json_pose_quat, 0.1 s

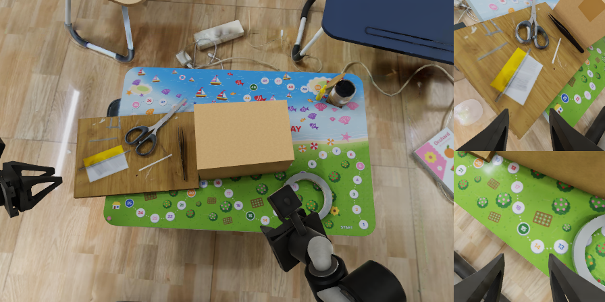R 438 -159 81, 39 44 -81, 59 -79 -14, 41. L 515 292 97, 45 -69 -57, -56 -71 42, 37. Base. Camera 379 -70 732, 31 1 -95, 4 -100 0
{"right": {"position": [0.438, -0.159, 0.081], "rotation": [0.159, -0.910, -0.279, -0.262], "gripper": 0.041}, "left": {"position": [0.515, 0.292, 0.097], "rotation": [0.321, 0.863, -0.200, 0.336], "gripper": 0.037}, "base": [0.000, 0.000, 0.000]}

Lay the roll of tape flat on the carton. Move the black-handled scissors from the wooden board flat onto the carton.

{"right": {"position": [0.444, -0.176, 0.076], "rotation": [0.111, -0.909, -0.318, -0.245], "gripper": 0.042}, "left": {"position": [0.530, 0.293, 0.096], "rotation": [0.272, 0.871, -0.247, 0.325]}}
